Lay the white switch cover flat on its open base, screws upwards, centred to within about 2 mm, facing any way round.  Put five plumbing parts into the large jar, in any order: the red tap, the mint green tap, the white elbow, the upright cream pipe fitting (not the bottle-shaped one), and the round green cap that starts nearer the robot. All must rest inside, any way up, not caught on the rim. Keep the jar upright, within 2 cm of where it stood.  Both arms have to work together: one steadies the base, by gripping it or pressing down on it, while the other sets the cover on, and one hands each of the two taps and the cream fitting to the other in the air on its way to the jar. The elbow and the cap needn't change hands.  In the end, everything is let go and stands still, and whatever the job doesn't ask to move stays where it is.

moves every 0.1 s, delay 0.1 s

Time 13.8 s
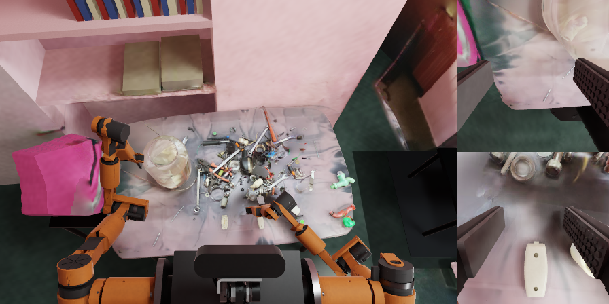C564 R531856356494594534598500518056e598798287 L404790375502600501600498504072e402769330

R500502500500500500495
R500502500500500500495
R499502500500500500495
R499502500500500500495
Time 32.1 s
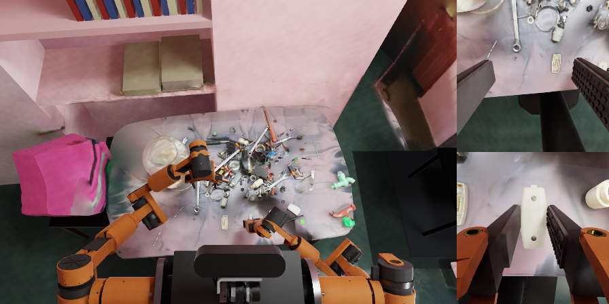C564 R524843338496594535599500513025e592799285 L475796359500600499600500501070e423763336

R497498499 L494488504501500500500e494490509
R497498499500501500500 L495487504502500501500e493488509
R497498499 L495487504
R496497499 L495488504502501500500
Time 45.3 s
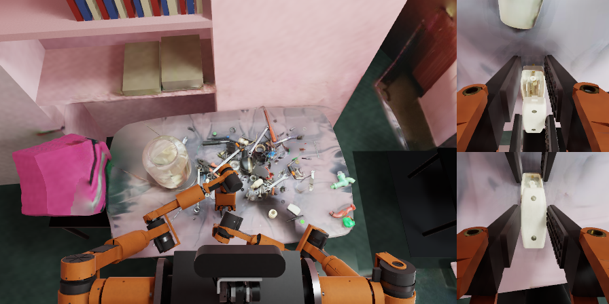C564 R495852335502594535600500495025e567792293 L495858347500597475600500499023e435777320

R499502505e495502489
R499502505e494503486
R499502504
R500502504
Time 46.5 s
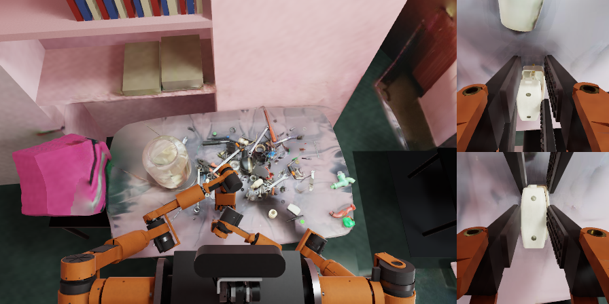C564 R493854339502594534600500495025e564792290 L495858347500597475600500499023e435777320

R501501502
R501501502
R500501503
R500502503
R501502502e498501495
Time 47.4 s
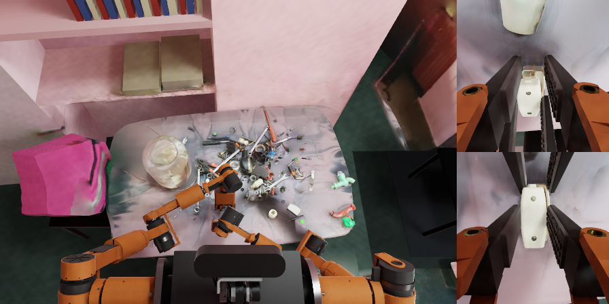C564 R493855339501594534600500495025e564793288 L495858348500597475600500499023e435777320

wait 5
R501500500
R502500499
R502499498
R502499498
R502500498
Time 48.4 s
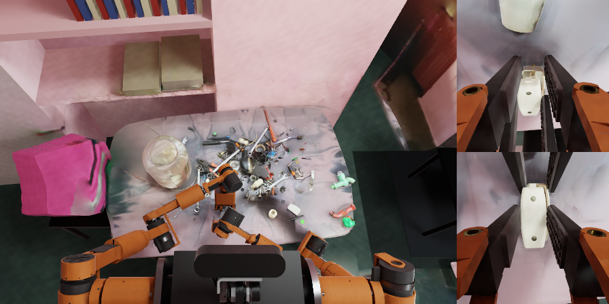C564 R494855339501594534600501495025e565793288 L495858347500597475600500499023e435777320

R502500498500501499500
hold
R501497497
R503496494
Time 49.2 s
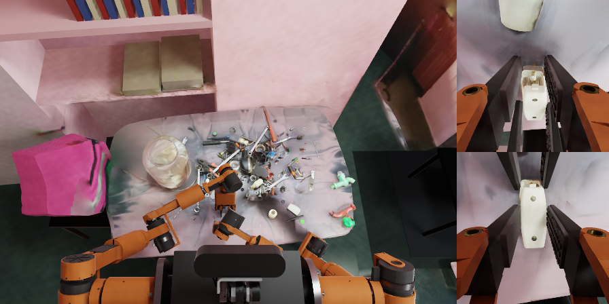C564 R495854337502594534600499494025e565793287 L495858347500597475600500499023e435777320

R500500500497500500500
R499499500495500500500
R498499500495500501500
R498500501494500501500
R499500501497500500500
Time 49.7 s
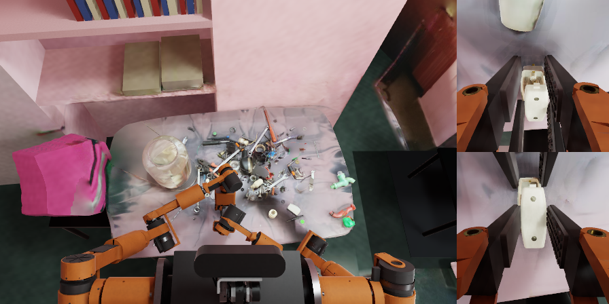C564 R495854337502596527600499494025e564793289 L495858347500597475600500499023e435777320

hold
hold
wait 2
R499500500
R498501501
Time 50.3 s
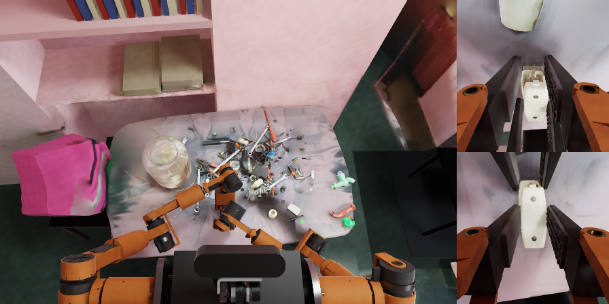C564 R495854338502596527600499494025e563792290 L495858347500597475600500499023e435777320

R499501502
R499500501
R498500501
R498500502e502498507
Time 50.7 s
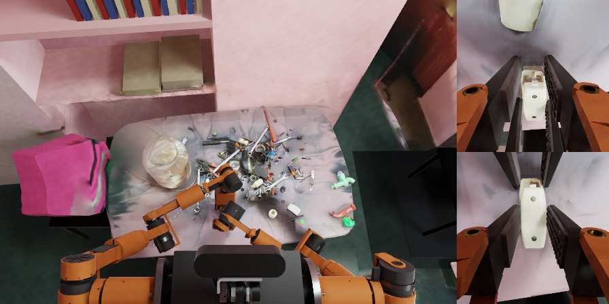C564 R495854338503596526600499494025e563792290 L495858347500597475600500499023e435777320

Re502499507
hold
hold
hold
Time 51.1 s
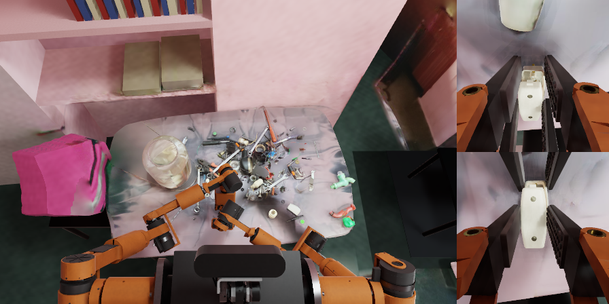C564 R494854338502596527600499494025e563791291 L495858347500597475600500499023e435777320

R500501499
R500501498
hold
R501500500
hold
R501501500
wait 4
R501500501
R502500503
R501500504
R501500504
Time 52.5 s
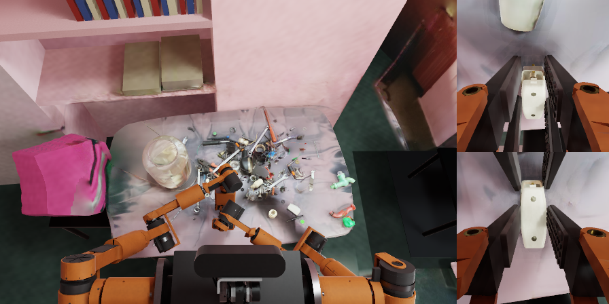C564 R495855338503596527600499494025e563791292 L495858347500597475600500499023e435777320

R501500503
R500500503
R500500503
R500500502
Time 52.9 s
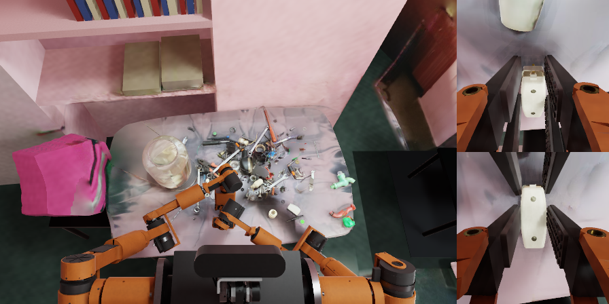C564 R495855340502596527600499494025e564791292 L495858347500597475600500499023e435777320

R500501502
R500501502e503499507
R500501502e503499507
R500500503
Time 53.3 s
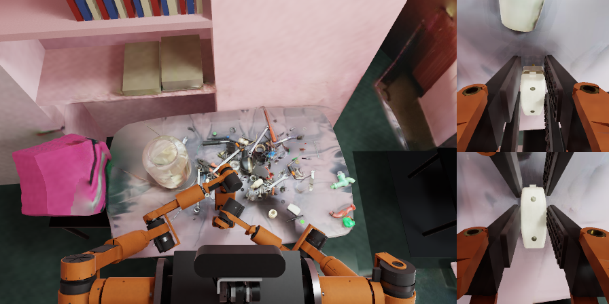C564 R495855340502596526600499494025e564791293 L495858347500597475600500499023e435777320

R500500502
R500501502
R500502501
R500502500
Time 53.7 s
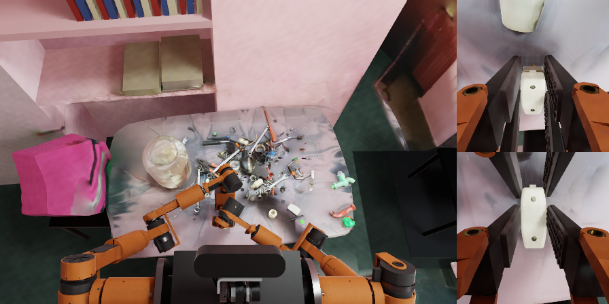C564 R494855340502597526600499494025e564791294 L495858347500597475600500499023e435777320

R500502499
hold
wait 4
R500500501500499500515
R500501501500499500515
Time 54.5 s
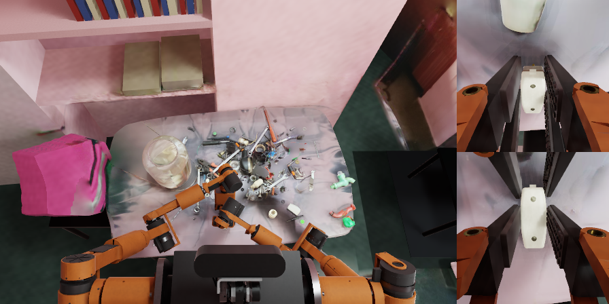C564 R494856341502596526600499495027e564791294 L495858347500597475600500499023e435777320

R500501501500500500512
hold
hold
hold
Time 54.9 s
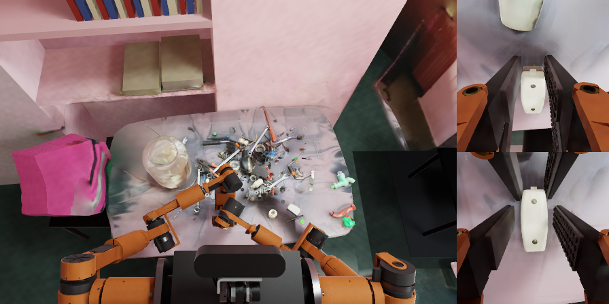C564 R495856341502596526600499495038e564791294 L495858347500597475600500499023e435777320

hold
L500500500500500500515
L500500500500500500515
L500500500500500500511
hold
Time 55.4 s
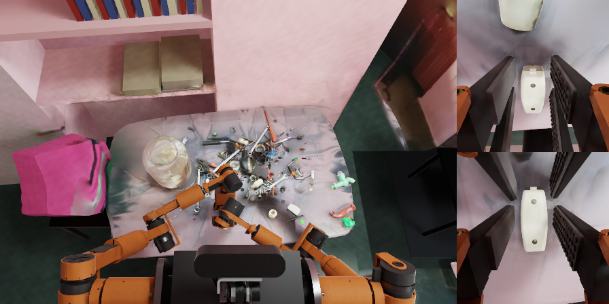C564 R495856341502596526600499495038e564791294 L495858347500597475600500499036e435777320

hold
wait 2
R499493498 L500493502
R498486497 L500487504
R498475494 L501476507
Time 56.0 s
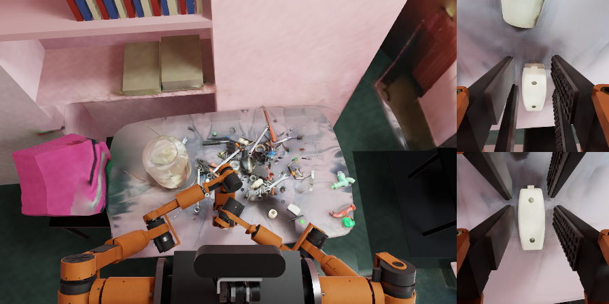C564 R495854340503597526600499495038e564791295 L495856347500597474600500499036e435776321

R499466491 L501466509
R520466490500500500535 L500465509500500500536
R541469490499500500535 L500467508500500500536
R548470490499501500524 L501468508500500500525
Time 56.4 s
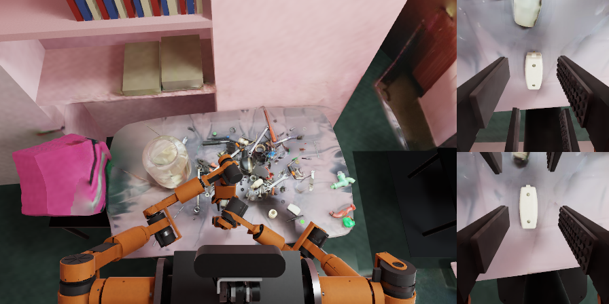C564 R500840337502596526600499495057e566790296 L495843350500597474600500499055e436772325

R547470491500501500507e532504511 L501468507500500500508
R547470492e530501513 L501467507e497484516
R547469494 L501467507e496482517
R525482497 L499482505
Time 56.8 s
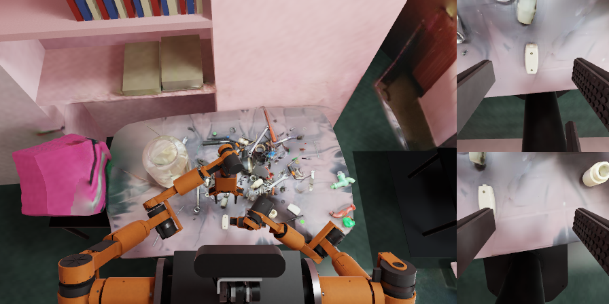C564 R522825332502597525600499494071e578792299 L496827354500597474600500500071e436767330

R506496499 L500496502
hold
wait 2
R502500502e501500500
R506500507500503501500e503501499
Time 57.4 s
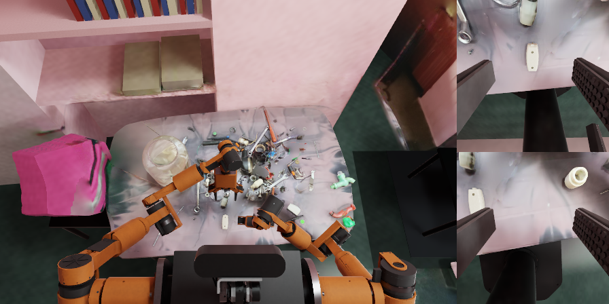C564 R525824333503597526600499494071e581792300 L496826355500597474600500500071e436765332

R511500514499506502500e505502497
R517501521497509502500e506502496
R525503527497512503500e508503495
R534504530497514504500e512503494
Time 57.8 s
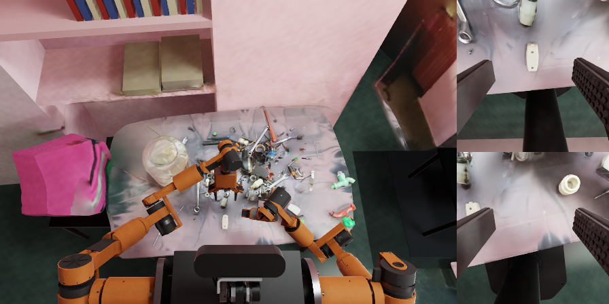C564 R531824341501597523598503482071e583793299 L496826355500597474600500500071e436765332

R543506532496516504500e513503493
R552508532496517503500e513503493
R560511530496518503500e515503493
R568513526495519503500e517503492
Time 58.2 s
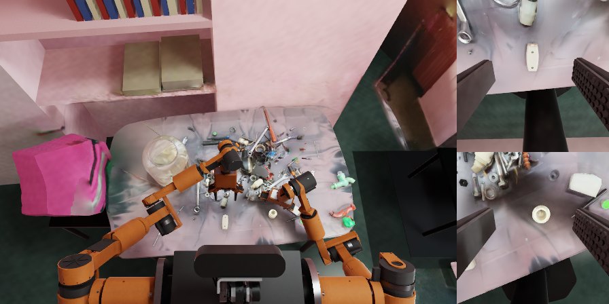C564 R549827354501598517592506461071e588794297 L496826355500597474600500500071e436765332

R576515520495520503500e518502492
R580516513496520502500e519502491
R582517506496519502500e519501492
R581517499495518502500e519501492
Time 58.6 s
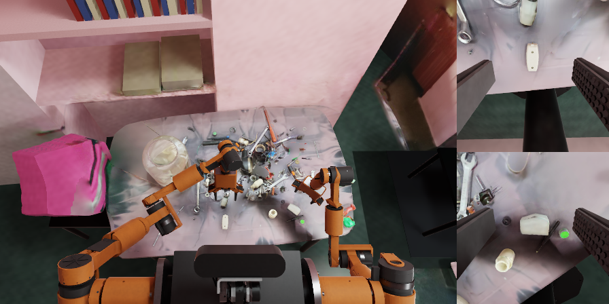C564 R587834362501600509575505434071e597795293 L496826355500597474600500500071e436765332

R578516493496518501500e519500493
R572515488497516501500e518500492
R565514484497513501500e516500493
R556511483497511501500e514499494
